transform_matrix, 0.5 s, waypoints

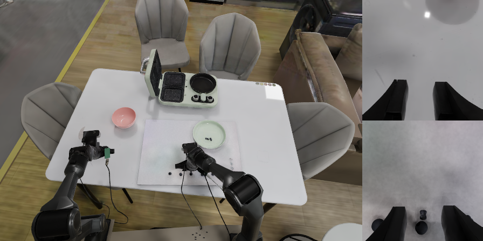R 300 -70 39, 17 4 -98, 21 -98 0, 33. L 292 347 143, 47 9 -88, 17 -98 -1, 24. Camera -99 -29 1029, 56 3 -83, 9 -100 3
right matrix: 0.962 0.214 0.171 0.300 0.211 -0.977 0.036 -0.070 0.175 0.001 -0.985 0.039; gripper: 0.033
left matrix: 0.866 0.174 0.468 0.292 0.150 -0.985 0.088 0.347 0.476 -0.006 -0.879 0.143; gripper: 0.024

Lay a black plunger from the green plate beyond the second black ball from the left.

right matrix: 0.658 0.738 0.147 0.409 0.725 -0.674 0.140 -0.113 0.202 0.015 -0.979 0.086; gripper: 0.034
left matrix: 0.866 0.174 0.469 0.292 0.151 -0.985 0.087 0.347 0.477 -0.005 -0.879 0.143; gripper: 0.023
